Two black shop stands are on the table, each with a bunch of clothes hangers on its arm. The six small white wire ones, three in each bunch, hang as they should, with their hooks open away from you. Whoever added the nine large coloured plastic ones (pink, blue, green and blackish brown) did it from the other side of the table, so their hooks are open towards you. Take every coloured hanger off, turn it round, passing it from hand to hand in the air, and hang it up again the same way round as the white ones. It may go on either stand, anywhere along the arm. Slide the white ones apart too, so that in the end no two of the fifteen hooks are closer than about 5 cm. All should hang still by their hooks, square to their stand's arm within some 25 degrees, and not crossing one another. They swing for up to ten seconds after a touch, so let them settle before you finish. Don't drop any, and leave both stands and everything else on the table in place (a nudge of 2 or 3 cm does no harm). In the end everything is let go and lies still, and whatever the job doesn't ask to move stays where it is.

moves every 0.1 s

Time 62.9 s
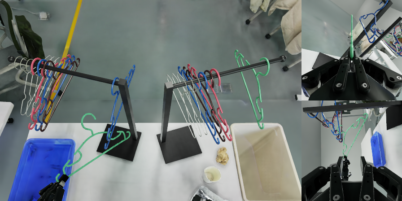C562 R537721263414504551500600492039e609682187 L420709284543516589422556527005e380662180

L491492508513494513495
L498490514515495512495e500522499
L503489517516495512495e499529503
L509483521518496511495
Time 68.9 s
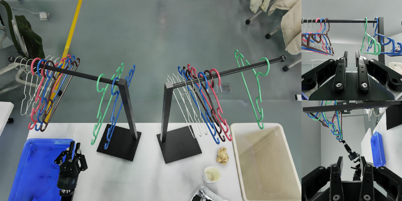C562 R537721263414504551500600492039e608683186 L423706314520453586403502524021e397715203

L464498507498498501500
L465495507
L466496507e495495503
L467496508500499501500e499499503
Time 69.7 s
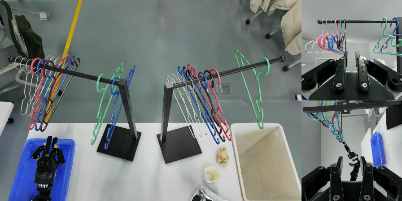C562 R537721263414504551500600492039e608683186 L401704319519454587402501522021e391711207

L486498503500499501500e504504502
L490501502
L492501502
L492499502500499500500
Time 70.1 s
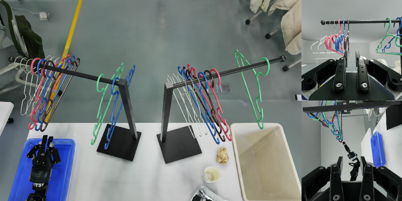C562 R537721263414504551500600492039e608683186 L397704320518455587402501521021e392712207

L493499502
L493499502
L493499502
L494499501
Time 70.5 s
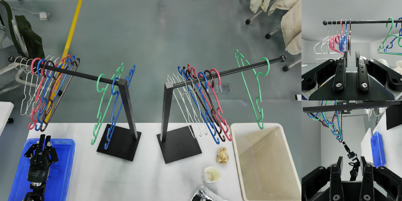C562 R537721263414504551500600492039e608683186 L395703321518455587402501521021e392711208

L497500501
L498500500
hold
hold
L499498504
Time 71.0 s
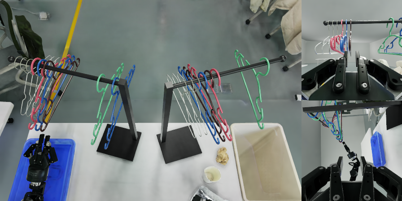C562 R537721263414504551500600492039e608683186 L394703321518455587402501521021e391711209

L499497509501499500500
L501493514
L503492515
L503492513
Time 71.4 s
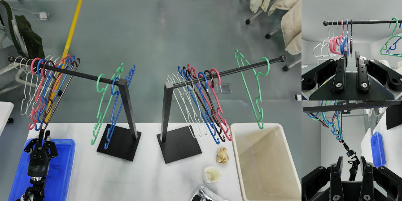C562 R537721263414504551500600492039e608683186 L394701326517454587402501520021e392711213

L503495509
L503496507
L502497507
L502497507
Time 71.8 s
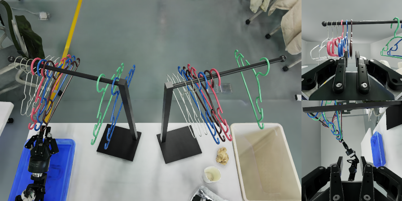C562 R537721263414504551500600492039e608683186 L395699329517454587402501520021e392711215

L502497506
L502497506
L501498506
L501498505
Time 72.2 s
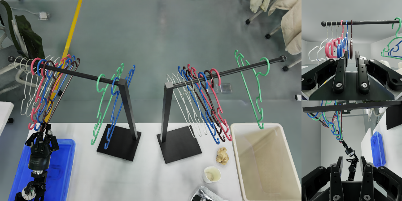C562 R537721263414504551500600492039e608683186 L395698331517454587402501520021e392711217

L502499503500500500479
L501500501500500500479
L501501500500501500489
L501500500500501500495
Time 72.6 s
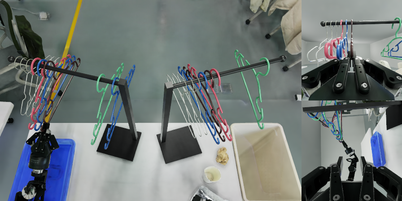C562 R537721263414504551500600492039e608683186 L396698331518454587402501520006e392711217

L500500500500500500495
L500500500500500500495
hold
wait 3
L500497498498500501495
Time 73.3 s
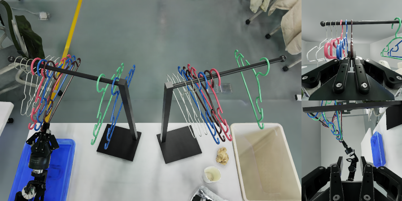C562 R537721263414504551500600492039e608683186 L396698331518454587402501520006e392711217

L500493496497500501495
L501487493495500502495
L501482490493499502495
L502477490492500502495
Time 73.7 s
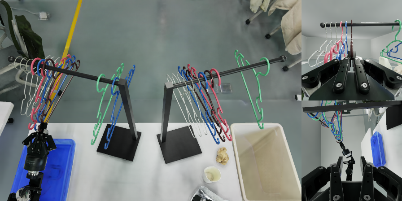C562 R537721263414504551500600492039e608683186 L396692329518462591402502520006e387706211

L504477492492500503495
L505475498493500503495
L507475503493501503495
L509477508493501503495
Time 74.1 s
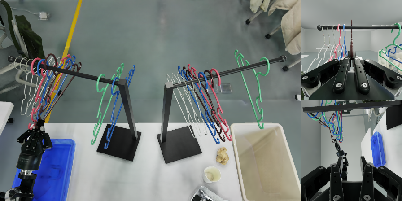C562 R537721263414504551500600492039e608683186 L398683329519473594402501520006e381697208

L510479512493500503495
L511485513493500503495
L511490512494500503495
L508501506494501502495
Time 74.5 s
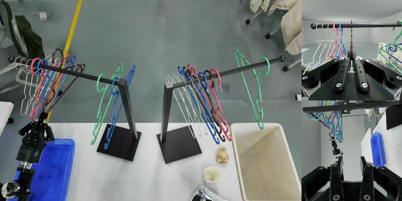C562 R537721263414504551500600492039e608683186 L402680334520484597402500520006e378692211

L506506501494501501495
L504513493493500500495
L502515488494500500495
L499517482494500500495
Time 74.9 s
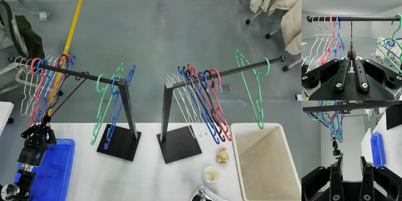C562 R537721263414504551500600492039e608683186 L404684331520492598402501520006e377689208

L497518478495500499495
L496521473494500496495
L495523469492501494495
L497517479494501496495
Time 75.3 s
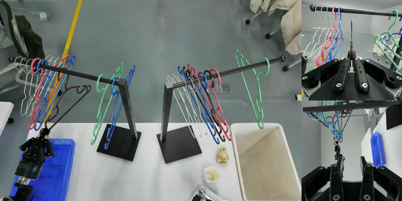C562 R537721263414504551500600492039e608683186 L403689322521497598403508521006e377686199

L498518479493501494495
L498518473491503489495
L498518479492502491495
L499518481491502491495
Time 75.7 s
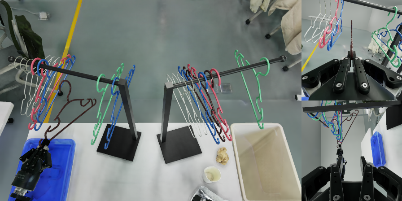C562 R537721263414504551500600492039e608683186 L402696313524505597405522523006e378683190

L502515479490504487495
L503519478488505486495
L504518480488505486495
L507515482488506486495
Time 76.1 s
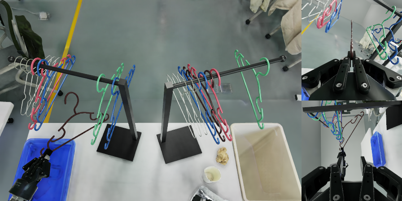C562 R537721263414504551500600492039e608683186 L404702305534514593414545524006e379679186

L509514483488507486495
L512513486489507487495
L514512487489507487495
L520511489490508486495
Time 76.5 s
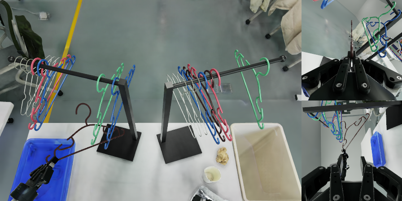C562 R537721263414504551500600492039e608683186 L410708299547521586428565524006e378677185

L522511491490508486495
L525508493490509487495
L527507494491509487495
L529506495491509487495e498511512
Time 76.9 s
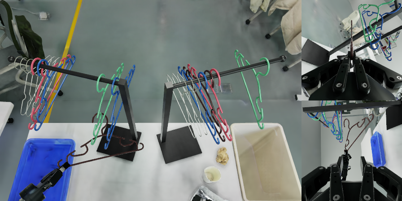C562 R537721263414504551500600492039e608683186 L421713295562523575446581520006e377678189

L529506495491509487495e498512513
L529505496492509486495
L530505496491509486495
L531504497491508487495
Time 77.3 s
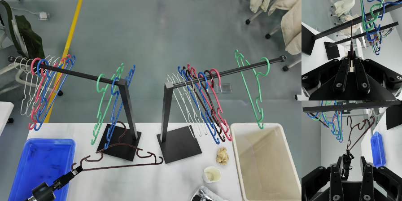C562 R537721263414504551500600492039e608683186 L433717292575520563465593512006e376683195

L531505497491509487495e498509521
L531505497491509487495e498509524
L527502499493509489495
L518500500496506493495
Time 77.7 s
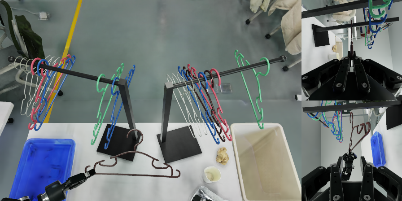C562 R537721263414504551500600492039e608683186 L445720289584514552482598503006e376687203

L515500501496504493495e500503514
L515502499495505493495e499501516
L513500500496505495495
L511499500497504495495
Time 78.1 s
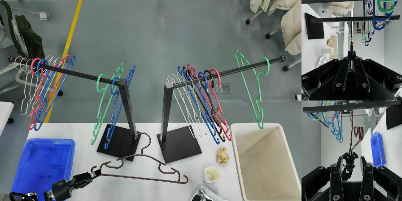C562 R537721263414504551500600492039e608683186 L450721289589510545490599496006e377689208

L508501500498502497495
L507501500498502497495e499498510
L506501499498503497495e498496511
L504498502499502498495
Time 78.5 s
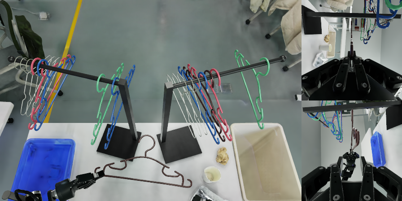C562 R537721263414504551500600492039e608683186 L453722288590508542494600493006e377689211

L506499501498502497495
L507501499498503497495
L506499500499502497495
L503498501
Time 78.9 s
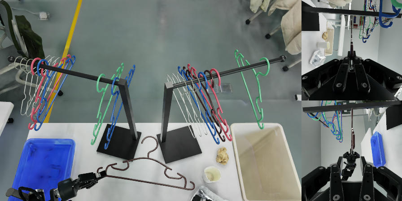C562 R537721263414504551500600492039e608683186 L455723288592506539497600491006e377689213

hold
hold
hold
R495500506500498501500
R490500513499496501500
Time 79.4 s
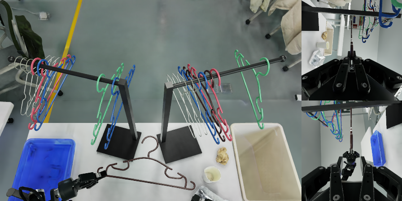C562 R536722265413504549500600491039e608685187 L455722288592506539498600491006e377690214

R493499512
R494498511501497500485
R493500510500497500485
R493498511501497501490
